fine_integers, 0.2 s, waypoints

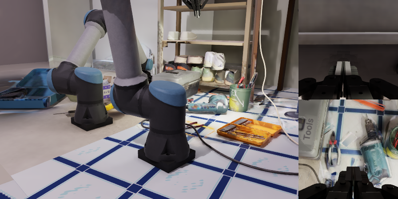R 460 -1 495, 47 15 -87, 31 -95 0, 1. L 638 401 68, 19 -91 -36, -98 -20 0, 1. Camera -586 -743 414, 68 69 -26, 71 -70 0
46038,-77,49533,-29251,-4638,-7749,131,63766,40105,6840,16530,-13479,11314,108

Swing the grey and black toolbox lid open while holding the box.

46039,-73,49549,-29238,-4615,-7772,4,63158,39999,6771,16481,-13388,11331,43
